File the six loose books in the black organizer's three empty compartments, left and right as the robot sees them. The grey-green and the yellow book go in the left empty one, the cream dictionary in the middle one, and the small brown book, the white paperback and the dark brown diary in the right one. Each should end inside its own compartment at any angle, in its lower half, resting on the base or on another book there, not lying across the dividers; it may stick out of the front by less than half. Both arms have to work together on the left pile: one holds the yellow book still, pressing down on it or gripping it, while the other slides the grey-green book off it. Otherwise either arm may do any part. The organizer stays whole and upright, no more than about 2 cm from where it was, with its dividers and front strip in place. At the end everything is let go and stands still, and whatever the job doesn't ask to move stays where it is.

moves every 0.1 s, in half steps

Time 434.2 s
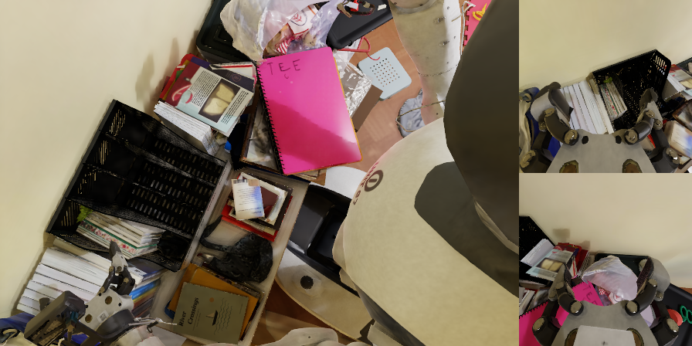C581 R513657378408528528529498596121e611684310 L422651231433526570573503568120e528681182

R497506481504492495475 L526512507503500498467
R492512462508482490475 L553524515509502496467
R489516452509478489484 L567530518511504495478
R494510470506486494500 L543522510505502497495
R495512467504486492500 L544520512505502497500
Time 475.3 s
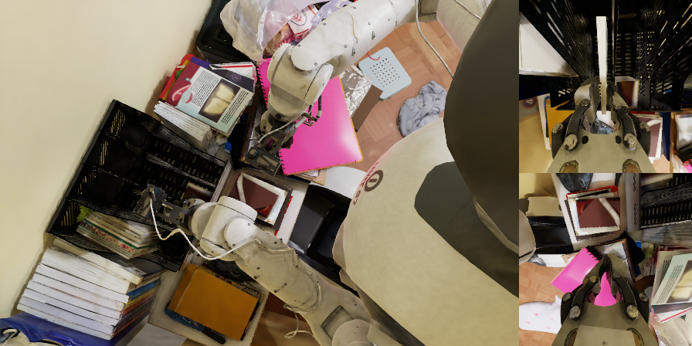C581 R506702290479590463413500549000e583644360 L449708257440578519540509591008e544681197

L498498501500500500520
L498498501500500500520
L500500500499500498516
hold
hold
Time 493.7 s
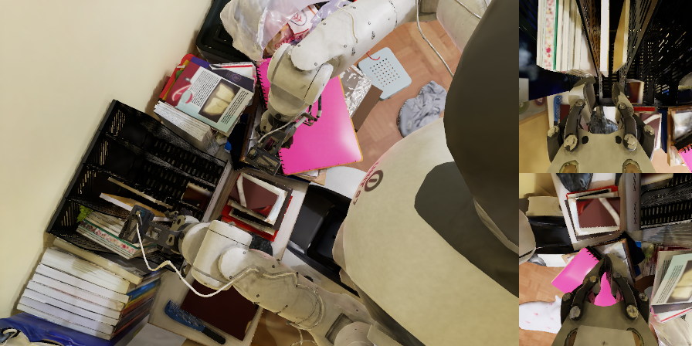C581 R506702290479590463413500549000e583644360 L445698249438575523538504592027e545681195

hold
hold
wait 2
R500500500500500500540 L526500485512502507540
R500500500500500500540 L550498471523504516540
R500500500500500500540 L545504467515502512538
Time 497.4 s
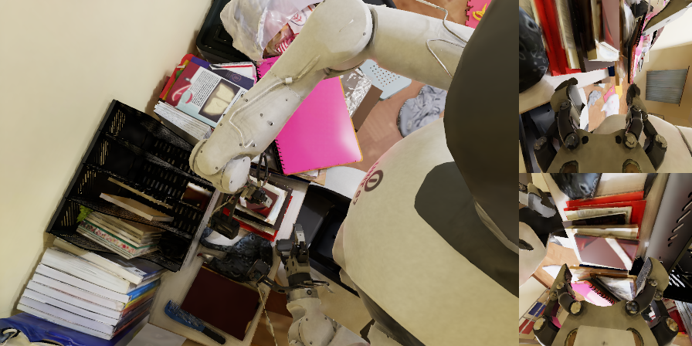C581 R496724266520597484414525545119e535632325 L521731244487541590528414543077e581654159

R502504496e493484493 L498512511
L499510510503502498500
L499510510
R499500498499498498500 L498512508
L500508507
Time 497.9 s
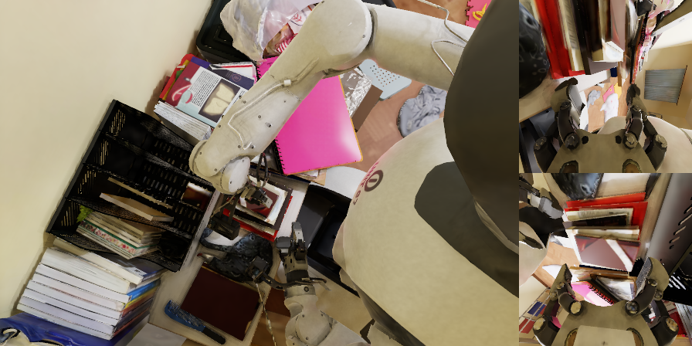C581 R495724266521597484414526544119e534630324 L521734246488540591527413542077e579656160

L499500506
L501498504
L501498504
L501498504
L501498504
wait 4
R500518500
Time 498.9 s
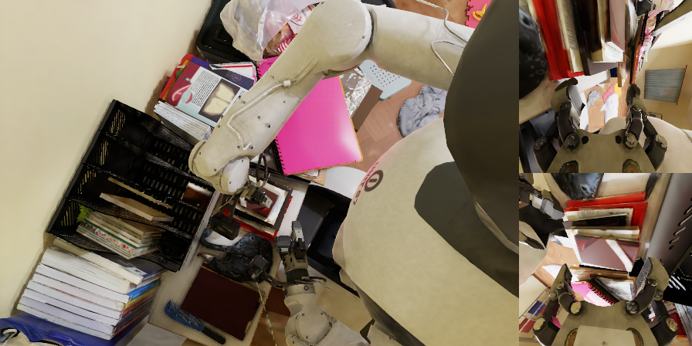C581 R495725266521596484414526544119e534631324 L521734246488540591527413541077e579657160

R502534499
R502538499
R502532499
R519518492
R538504484
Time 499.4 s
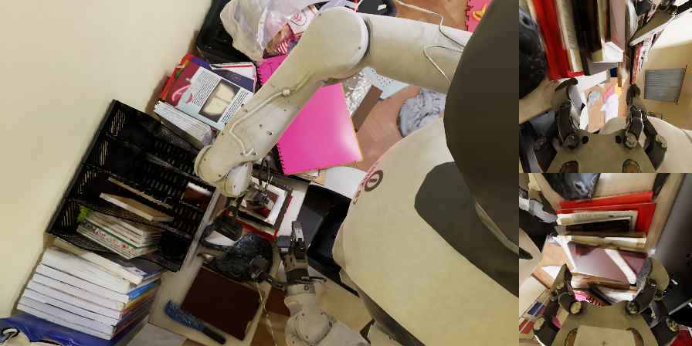C581 R498732265521596484414526544119e535634322 L521734246488540591527413541077e579657160

R552496477
R558494476498500497500
R521498496492492488500
R477502520489486481500e495522474
R466514525493488483500
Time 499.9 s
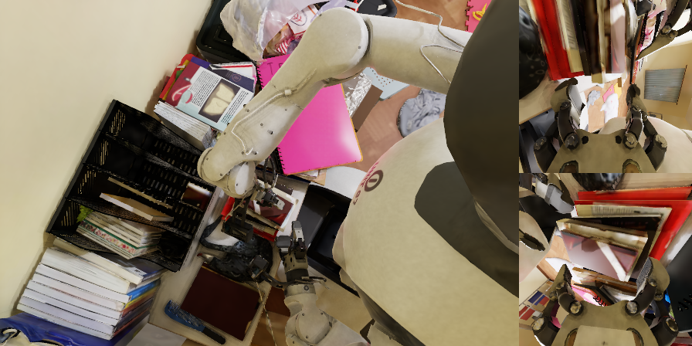C581 R503731265532593482414536536120e535636322 L521734246488540591527413541077e579657160

R479522512494490487500
R498514501495494489500
R508504497496500491500
R524494489496500491500
R533492485495500489500
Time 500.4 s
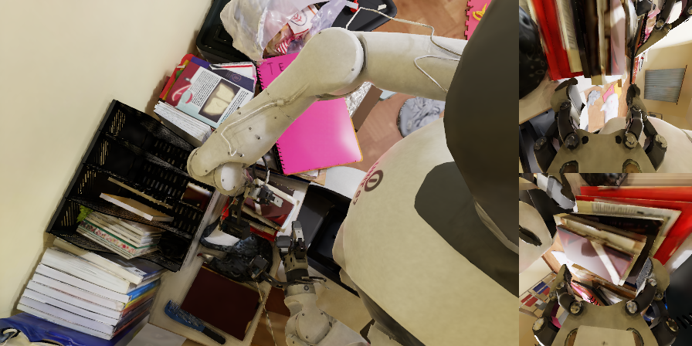C581 R505733265542589480417546531120e534640317 L521734246488540591527413541077e579657160

R524494486494500492500e496488501
R519496489496500493500e494486499
R520494494498498494500
R522494493498498494500
R518496495498500494500
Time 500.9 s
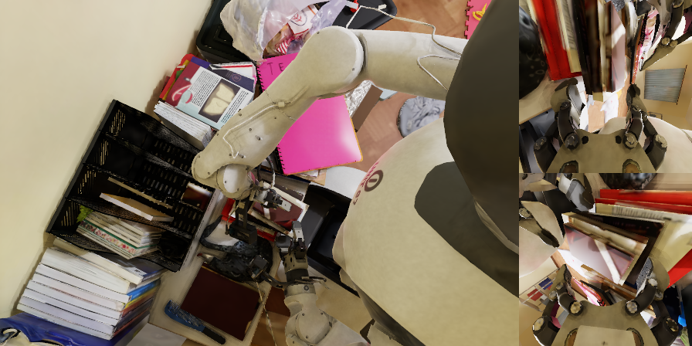C581 R510731262547585477419552529120e534639317 L521734246488540591527413541077e579657160

R511498498
R511498498e494488499
R514498496499500496500e494486499
R512498497
R511496495498498497500
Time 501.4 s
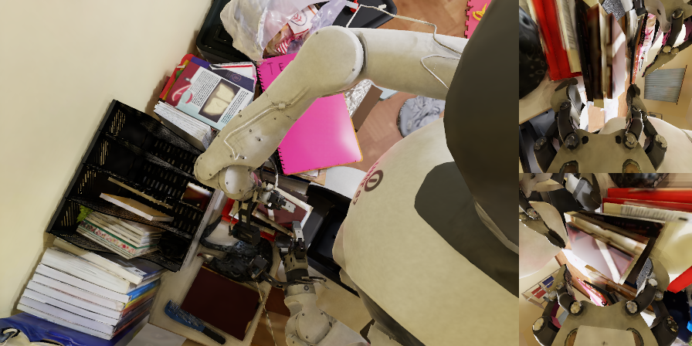C581 R513731261550583476421555528120e533637316 L521734246488540591527413541077e579657160

R509496496
R504498499
hold
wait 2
R485476510 L503500501507498493500
R472452519 L506502501512494485500
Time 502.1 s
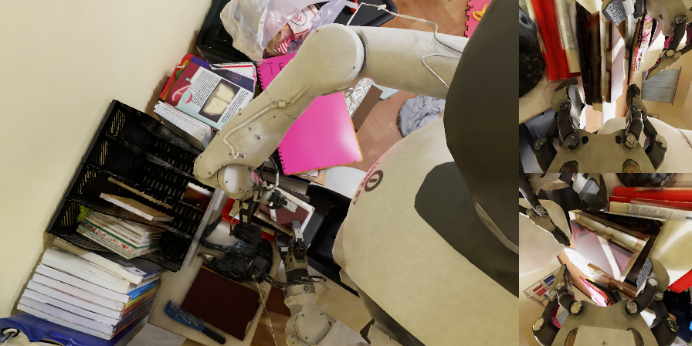C581 R513728261552582476422557527120e533635318 L521733247488537592523411538077e579657160

R459440525 L508506497512494482500
R463442534500502507500 L508504502512494482500
R469448540501504512500 L508504504512494485500
R476454540502504511500e502440532 L506502506510494486500
R483464528500502507500e498446518 L505502504508496490500
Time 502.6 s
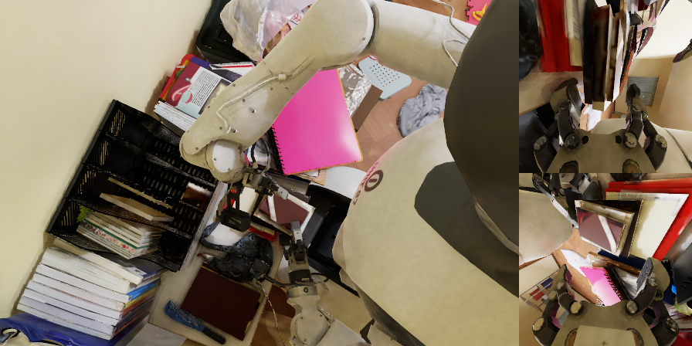C581 R507715269546585474420553529120e533625324 L522734247487528595508405530077e577659161

R488480532502500511500 L503502505506496491500
R492490532502502513500 L503502505506496491500
R496492529501504512500 L503502505506498491500
R497492524501502509500 L504502502506498494500
R496494519500502507500 L504500502504498495500
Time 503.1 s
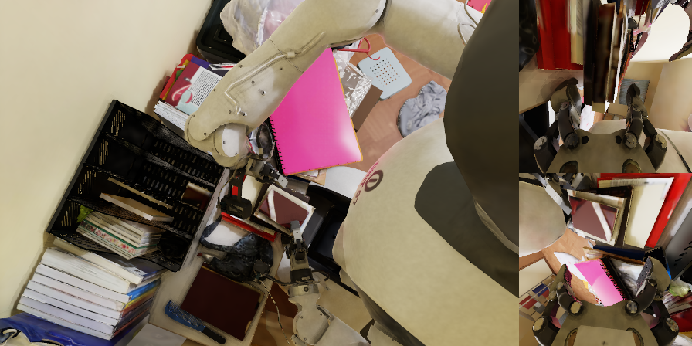C581 R506713275539589474416545530120e536619331 L523734249485524596501403525077e576660161

R496494515500502507500 L504500502504498495500
R494494516500502507500 L502500503504498495500e493502493
R494492513500502507500 L502502503504500495500e490502492
R494494513500502507500
R496496508
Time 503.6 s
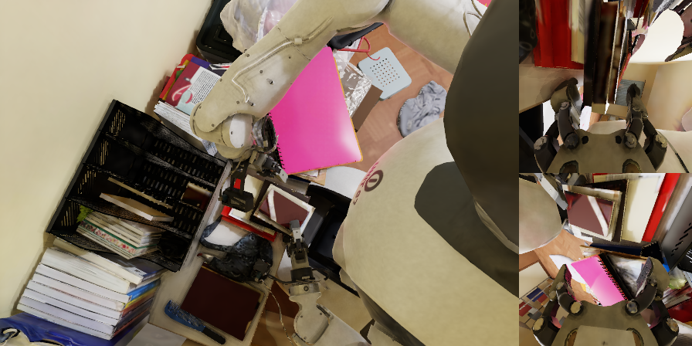C581 R505712278534590474414541531120e538617335 L523734249485522596498402522077e575661161

R495496503
R496498501
R496498501
R496498501
R496498501
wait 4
L500500500499498498460
L500500500499498498460
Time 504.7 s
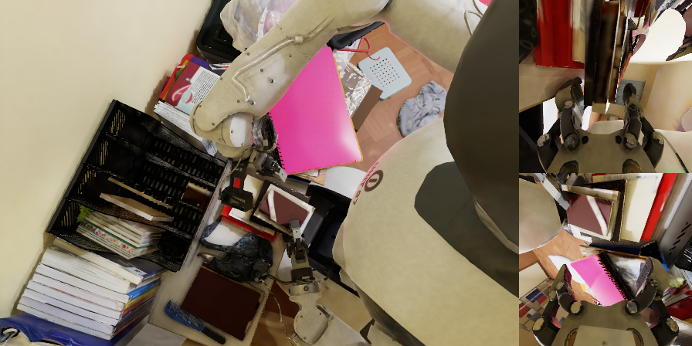C581 R505712278533591474414540531120e539616335 L523735249485523596497403522058e575661161

L500498500500498500460
L498498501501500502470
L498498501501500502471
L497498499500500500471
R509488525499502506500 L496482498499498496490
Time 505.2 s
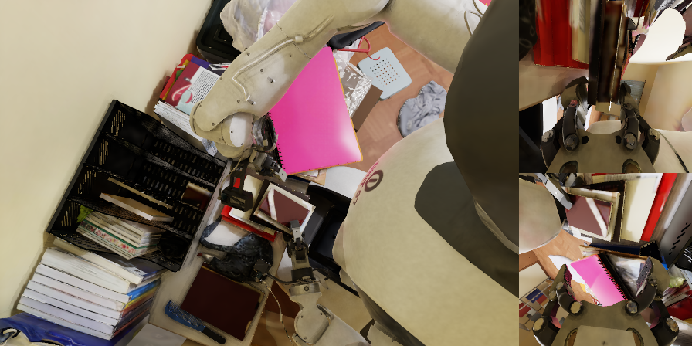C581 R505711279532591473414540531120e540616337 L523734249485522596497403522049e575660160

R519474550498504511500 L495468496496496491490
R523468564497504514500 L497460495496496491490
R517478539497502509500 L497472495
R518478541497504509500e549492549 L498478494498500497473
R522474550496504512500 L498476494496498493474
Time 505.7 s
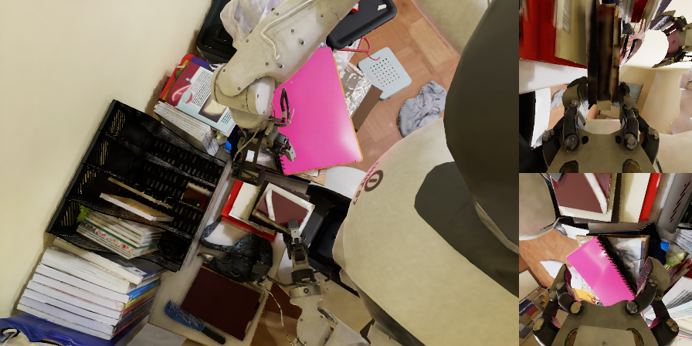C581 R509705292521593470411531533120e552611350 L522727248484527595489404525046e579655158

R524468561496506515500 L497470495496498493474
R517478537497502509500 L497476499
R518478538498502508500 L497480499502500499490
R523472549496502512500 L499482498501498497490
R523470559496506512500e585502542 L497480499498498497490
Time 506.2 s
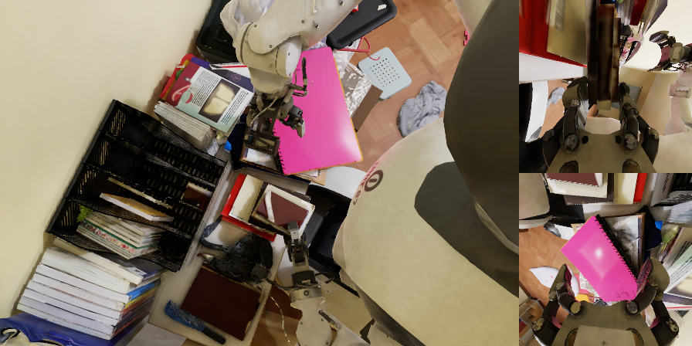C581 R513699305510594467409522536120e568608360 L522723248484530594485405527046e581652156

R518480541497504507500e561508527 L497484499
R514484529497502507500 L497488499
R516486528497502507500 L497492499
R513484527497502507500 L498492501
R510486522497500507500 L498492501
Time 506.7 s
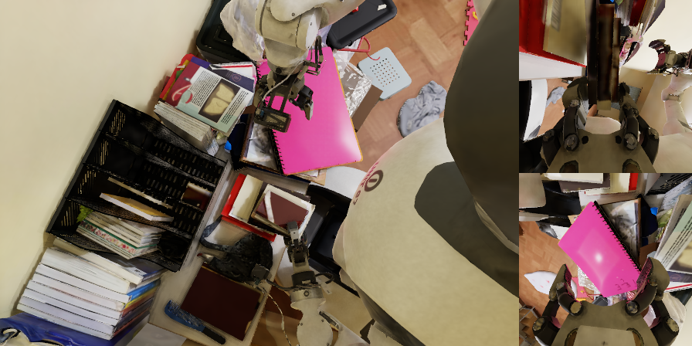C581 R517695313503594465409517538120e581608365 L522721248484530594484405528046e582651156

R508490516 L498494501
R507492514499502503500 L498494501
R506494513499502503500 L498494501
R505494511498500504500 L498494501
R507494510 L500496500502500499490
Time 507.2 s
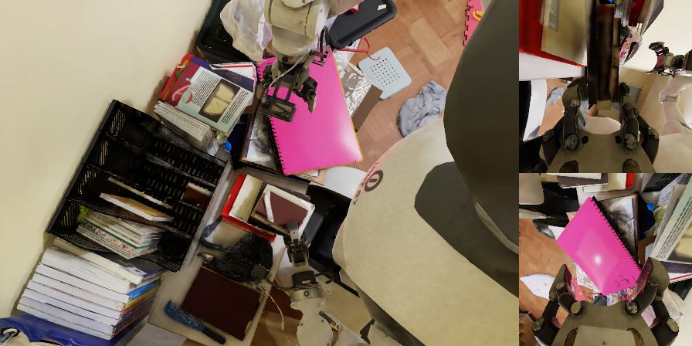C581 R518693316499593464409514539120e586608366 L521720248483530594484405527046e582651156

R507494510499500503500 L500498500
R504496507
R503498501
hold
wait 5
L474474505508490490490
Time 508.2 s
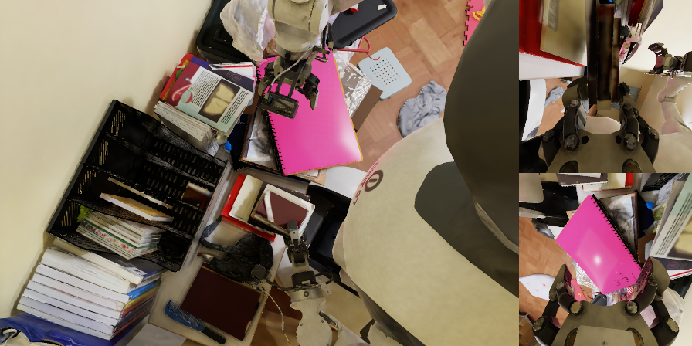C581 R519692318498593464409513539120e589609367 L521720248483529594481405526046e582651156

L449450510516482480490
L435436514520478479490
L438438515522478478490
L440438514522478478490
L440438514520480479490
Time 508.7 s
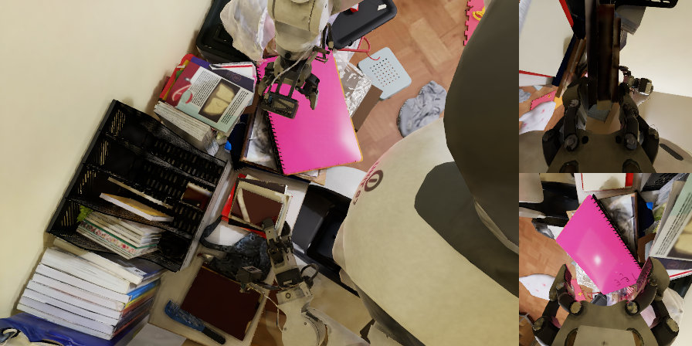C581 R519692318498593464409513539120e589609367 L506705251470518594458409504046e583652160

L438436515520478479490
L438436515520478479490
L442442514519478478490
L444446513519480478490
L451452513519480475490
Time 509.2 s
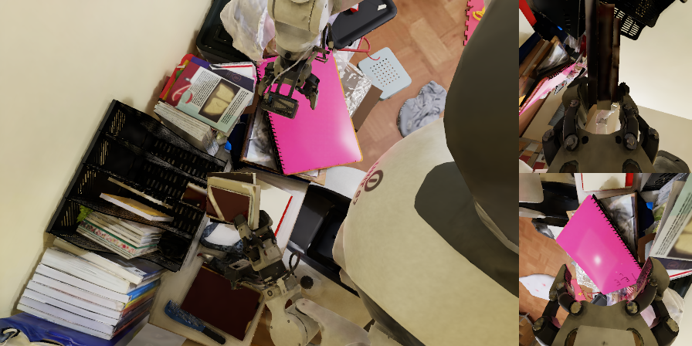C581 R519692318498593464409513539120e589609367 L492692254455511589441422479046e585655167

L456458513518482473490
L463466513514484471490
L466470513514484471490
L471474514514484471490e501506516
L476480514515486468490e497506507
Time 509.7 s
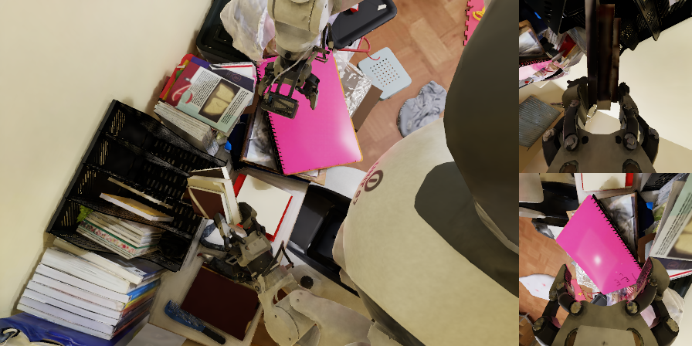C581 R519692318498593464409513539120e589609367 L482686256445515582426446460046e587656176

L484486516513490469490
L484486516513490469490
L486488514512490468490e499508520
L484490513512490468490e495508511
L488494515512492468490
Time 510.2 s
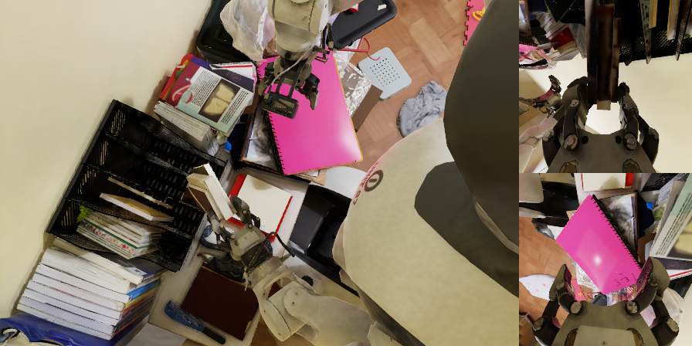C581 R519692318498593464409513539120e589609367 L479686259443524578418475448046e587658181

L488494515512490468490
L486492512512488468490e496510529
Re500500500 L488490508508494483490e488512489
L493490512509496484490
Re500500500 L496494508506496487490e491510497
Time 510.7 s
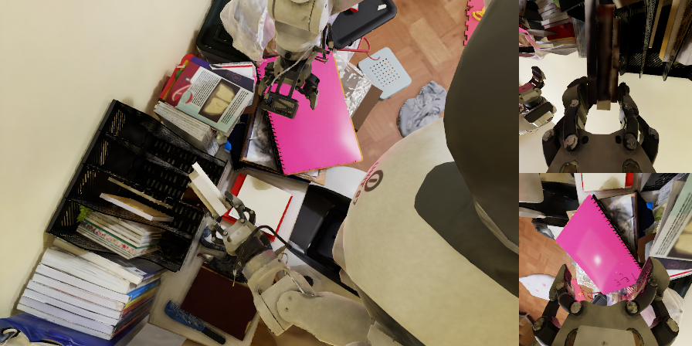C581 R519692318498593464409513539120e589609367 L476686261443532576419498441046e586660186

L491492508508494483490e487512499
Re500500500 L497494509506498487490e485512488
L493492512508496483490
Re500500500 L496494508506498487490e486512493
L488490511506494484490e482518498
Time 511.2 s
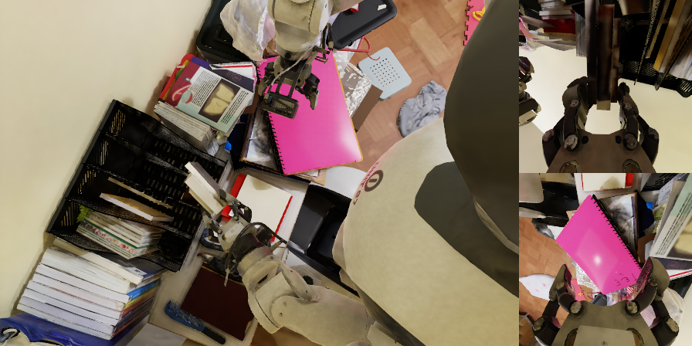C581 R519692318498593464409513539120e589609367 L474687262445537575423514437046e583663186

Re500500500 L495494511504496488490e482516488
L492488517506494484490
Re500500500 L496492512504498488490e480516492
L486482526497494488490e461530507
Re500500500 L491488523492498491490e464526497
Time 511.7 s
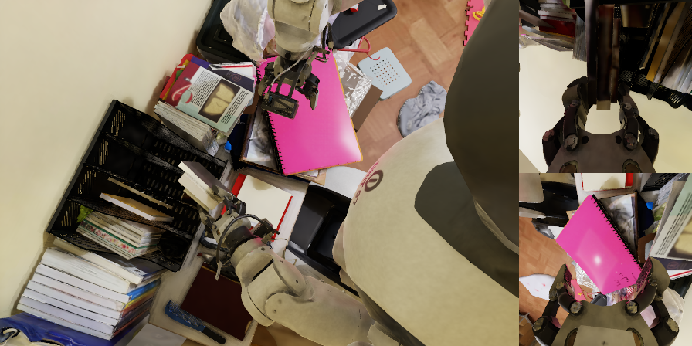C581 R519692318498593464409513539120e589609367 L472688264447546571430523433046e578667185

L487476538493498490490
L489486524493496493490
L489478534491500504490e447530497
L492484532480502506490e433536487
L493482536479504509490
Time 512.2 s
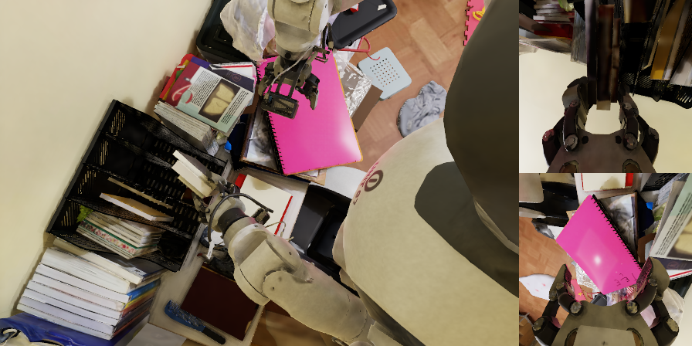C581 R519692318498593464409513539120e589609367 L469685271447557563432516428046e565675187

L496482527490502507490
L497488521492502506490e460516501
L497490517489502505490e456516498
L496488519487502506490
L496488519489502505490
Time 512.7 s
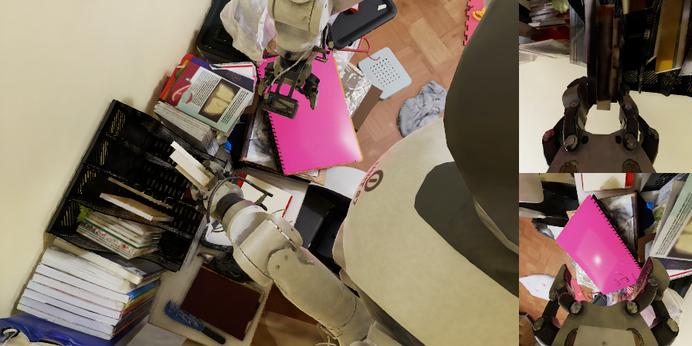C581 R519692318498593464409513539120e589609367 L468683275445561557431505428046e556679190

L496490519492502506490
L495490518492502506490e465510509
L499494513492502503490e468508502
L497492507
L498496504
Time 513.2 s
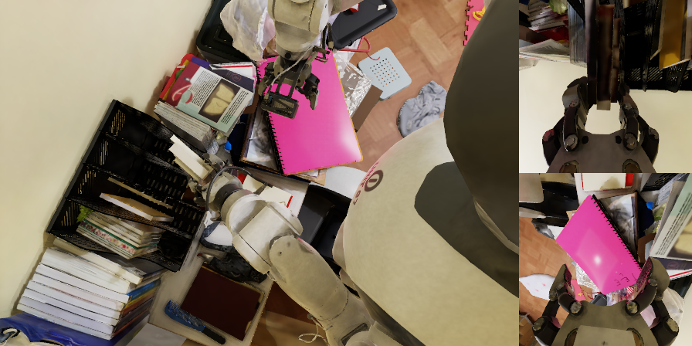C581 R519692318498593464409513539120e589609367 L468682277444563554430500428046e551680192

hold
hold
L500496500
hold
hold
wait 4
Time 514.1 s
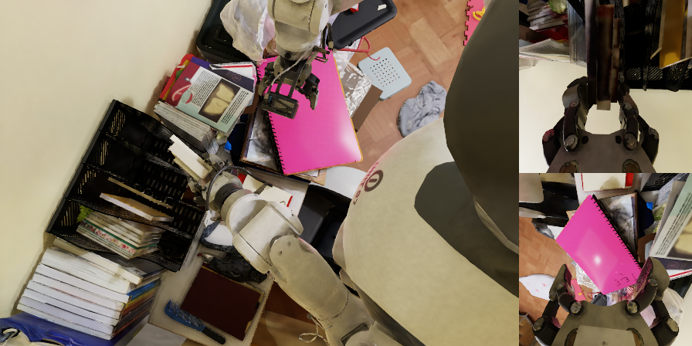C581 R519692318498593464409513539120e589609367 L468682277444563554430500428046e551680192

hold
L486504519507490500490
Re500500500 L486504519506490498490e487502509
L485510532508488497490
L476510533506480501490
Re500500500 L487508523503486501490e477504513
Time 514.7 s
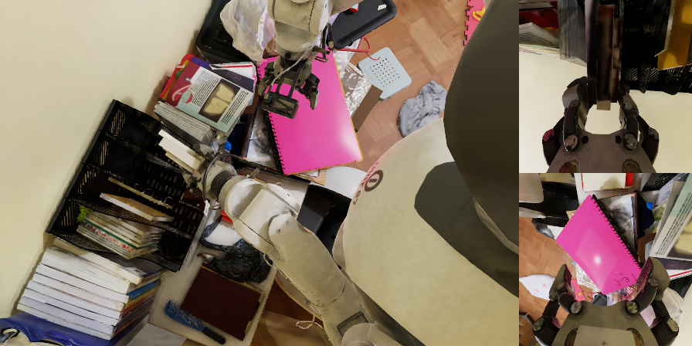C581 R519692318498593464409513539120e589609367 L463683283437560550440504420046e549680197

L488506525503486501490e471504510
Re500500500 L487504513499490503490e471504503
L485512524501486502490
L476522528501476502490
L484548527501484497490
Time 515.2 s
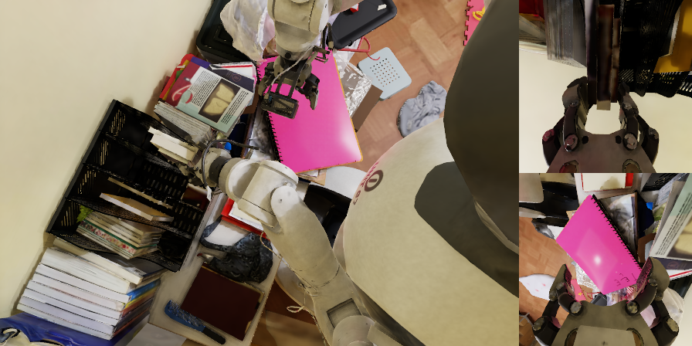C581 R519692318498593464409513539120e589609367 L459686287429558541452504412046e545681201

L497566517497494492490e476504497
L497558499496496493490e470506484
L494552499494498494490
L498554501496500493490
L499556498496500493490
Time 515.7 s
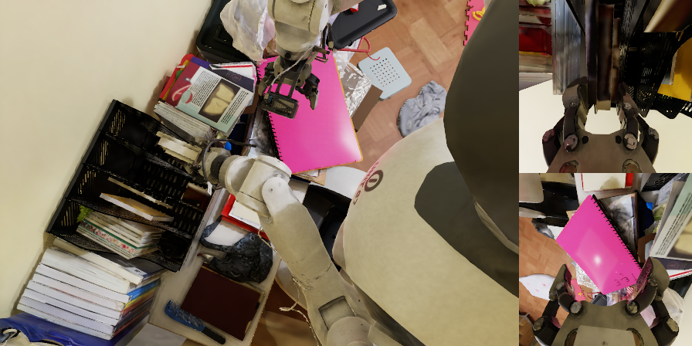C581 R519692318498593464409513539120e589609367 L459700290432563538455504411046e542681200

L497534495
L498530497498498497490e482502491
L498530497499498496490e480502492
L497528499498500497490
L497520499
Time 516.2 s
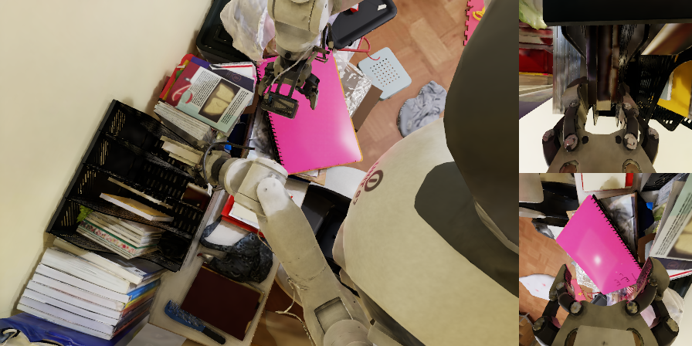C581 R519692318498593464409513539120e589609367 L459708290434566537455505411046e539682199

L496518498498498497490
L498518497
L499518498
L496516498499500498490e488500496
L498518497e488502496
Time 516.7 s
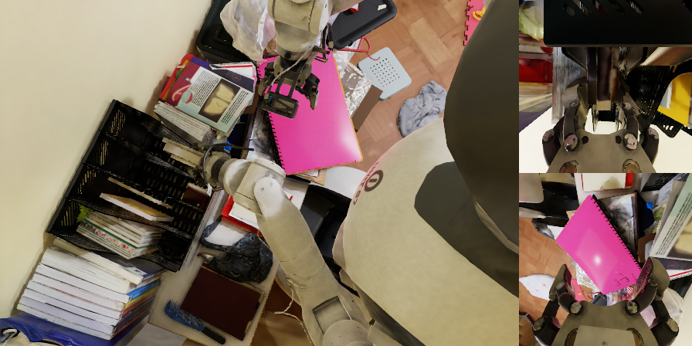C581 R519692318498593464409513539120e589609367 L459712289435567536455505411046e539682198

L496508498
hold
hold
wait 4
L502502499499500498514
L502502499499500498511
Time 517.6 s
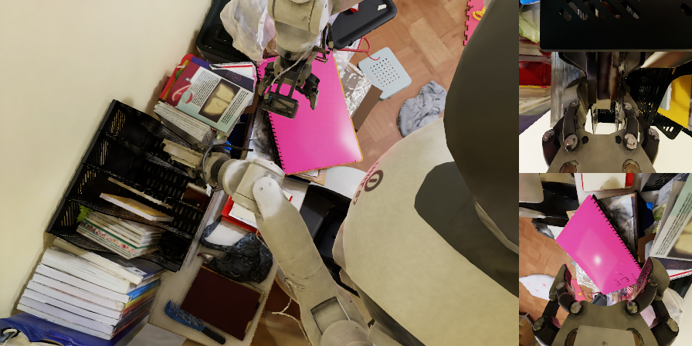C581 R519692318498593464409513539120e589609367 L458712289435567536455504411051e538682198

L500500500500500500508
L502506499
L503506498
L503506498
L523476487
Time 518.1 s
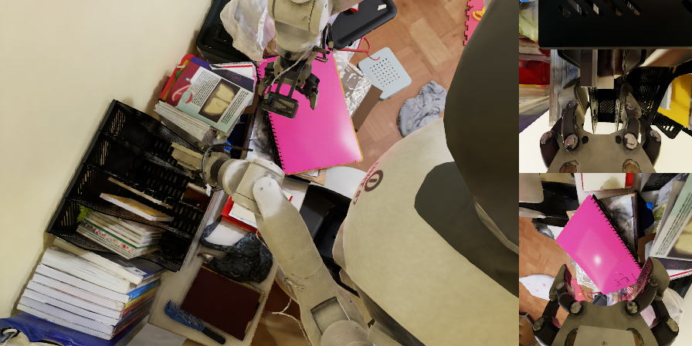C581 R519692318498593464409513539120e589609367 L459712289435567535455504411055e538682197

L543446478
L548430471500508507500
L542432462497514514500
L535438452495518518500
L532440454494520521500
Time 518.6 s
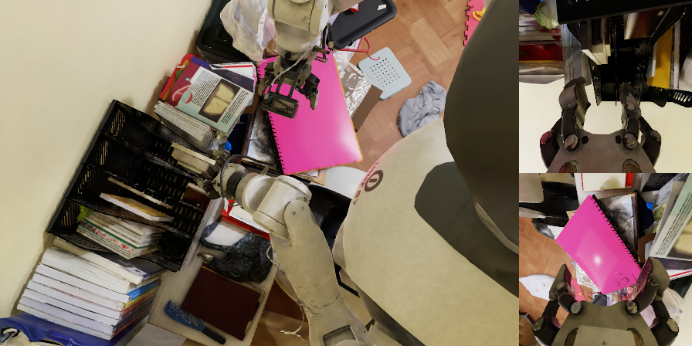C581 R519692318498593464409513539120e589609367 L468696280432562540447497416055e542681186

L519466471496512512500
L509492492e513496487
Le512498499
hold
hold
